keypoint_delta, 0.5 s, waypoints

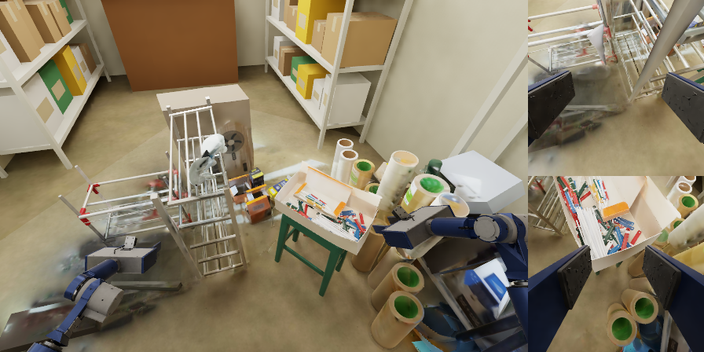R 383 628 466, -18 78 60, 88 -14 45, 51. L -384 744 454, -1 67 74, 100 2 -1, 86. Base. Camera 1243, 1 68 73, 100 -2 0

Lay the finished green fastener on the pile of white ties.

R500500500505500502497501498 B523510513
